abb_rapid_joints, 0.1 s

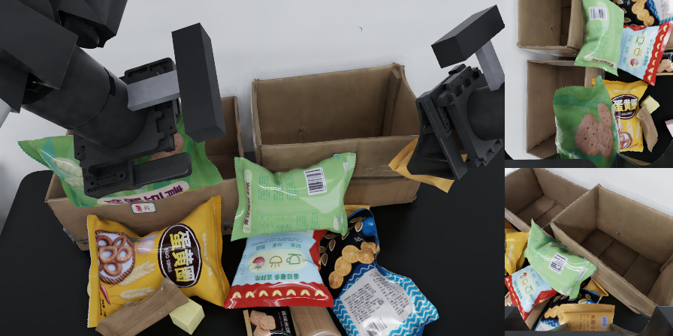R joints 21 77 75 -42 -17 -13, 312 -139 229, 54 52 -66, 67 -74 -4, 46. L joints -21 80 100 -79 4 65, 286 220 297, 45 -25 -86, -89 -10 -44, 63. Camera -50 87 623, 69 -1 -73, -6 -100 -4
T_ROB_R: MoveAbsJ [20.9,76.8,74.8,-41.7,-17.0,-12.6], vmax, fine, tool0;
T_ROB_R: g_MoveTo 45.7;
T_ROB_L: MoveAbsJ [-21.4,80.2,100.2,-79.0,3.8,65.1], vmax, fine, tool0;
T_ROB_L: g_MoveTo 62.6;

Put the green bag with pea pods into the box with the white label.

T_ROB_R: MoveAbsJ [23.3,82.7,85.0,-44.9,-5.8,-2.7], vmax, fine, tool0;
T_ROB_R: g_MoveTo 41.4;
T_ROB_L: MoveAbsJ [-17.4,87.1,107.7,-79.6,7.3,70.1], vmax, fine, tool0;
T_ROB_L: g_MoveTo 57.8;
